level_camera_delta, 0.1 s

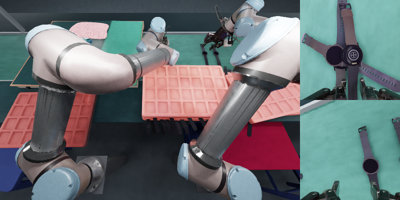R 428 577 685, -27 95 15, 94 30 -18, 59. L 29 639 656, -5 96 29, 14 29 -95, 27. Camera 649, 0 91 40, 100 0 0

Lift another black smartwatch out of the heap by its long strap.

R495495497495503506501 L500504503500500500501
